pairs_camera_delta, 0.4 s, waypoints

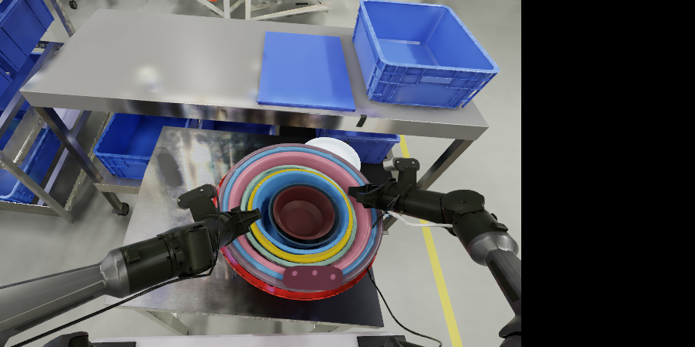R 244 43 653, -45 -11 88, -89 -1 -46, 39. L -67 108 591, 14 2 99, -91 39 12, 37. Camera 701, 4 -60 -80

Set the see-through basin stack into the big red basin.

R: position x=-3 y=+1 z=+2 rotation rx=+0.1 ry=-0.2 rz=-1.4 grip=-39 | L: position x=-1 y=+4 z=+1 rotation rx=-0.8 ry=+0.3 rz=-0.7 grip=-37
